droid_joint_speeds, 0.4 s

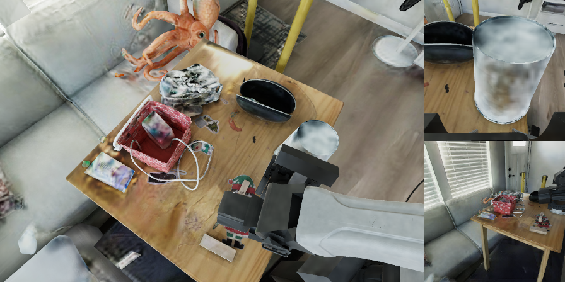R joints 29 96 51 -56 57 101, 263 8 40, 32 -79 -53, -92 -39 2, 46. Camera 255 230 545, 34 -30 -89, -65 -76 1

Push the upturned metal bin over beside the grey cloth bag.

[-0.06, 0.03, -0.06, 0.14, 0.04, -0.03, 0.37]
